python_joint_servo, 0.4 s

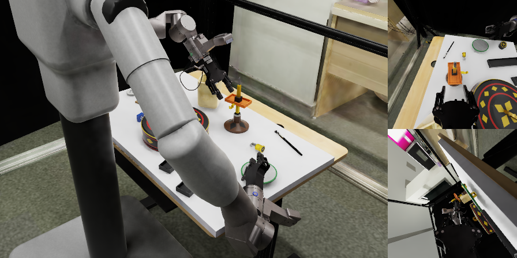R joints -5 53 -45 -52 133 57 60, 332 -329 87, 74 67 3, -39 46 -80, 21. L joints -35 19 46 -74 -1 29 -53, 485 -23 117, 15 -68 -71, -98 -22 0, 56. Camera -359 -932 783, 51 66 -55, 79 -61 0
right.servo_j([-0.081, 0.930, -0.792, -0.906, 2.327, 0.993, 1.054])
right.gripper.move(0.021)
left.servo_j([-0.615, 0.337, 0.805, -1.283, -0.023, 0.512, -0.926])
left.gripper.move(0.056)

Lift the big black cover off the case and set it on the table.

right.servo_j([-0.082, 0.951, -0.792, -0.923, 2.313, 0.956, 1.035])
right.gripper.move(0.022)
left.servo_j([-0.631, 0.350, 0.828, -1.290, -0.006, 0.487, -0.964])
left.gripper.move(0.034)
